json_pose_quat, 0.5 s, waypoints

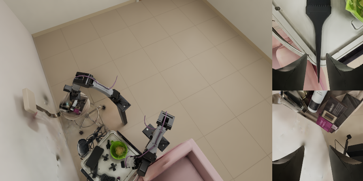R 287 -568 -101, 25 -29 -92, -75 54 -38, 45. L 239 255 64, 48 -31 -82, -54 -84 0, 34. Camera 246 259 1342, -30 -30 -91, -71 70 0
{"right": {"position": [0.287, -0.568, -0.101], "rotation": [0.048, -0.440, 0.876, -0.190], "gripper": 0.045}, "left": {"position": [0.239, 0.255, 0.064], "rotation": [0.084, 0.916, -0.269, 0.285], "gripper": 0.034}}

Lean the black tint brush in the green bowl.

{"right": {"position": [0.285, -0.484, -0.009], "rotation": [-0.053, -0.698, 0.642, -0.313]}, "left": {"position": [0.240, 0.250, 0.063], "rotation": [0.093, 0.911, -0.275, 0.293]}}
